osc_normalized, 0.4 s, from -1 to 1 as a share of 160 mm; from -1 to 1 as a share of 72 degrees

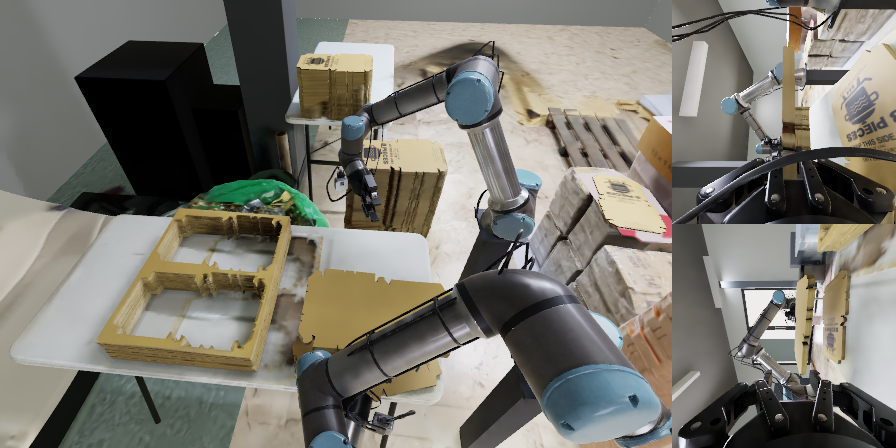R 477 -71 227, -34 94 0, 0 0 -100, 61. L 480 320 170, -22 -98 0, 0 0 -100, 21. Camera 519 698 948, 7 -70 -71, -100 -10 0

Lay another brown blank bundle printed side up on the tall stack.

[0.001, -0.002, 0.002, 0.000, 0.000, 0.000, -0.40, -0.114, -0.539, 0.192, 0.000, 0.000, -0.032, 1.00]
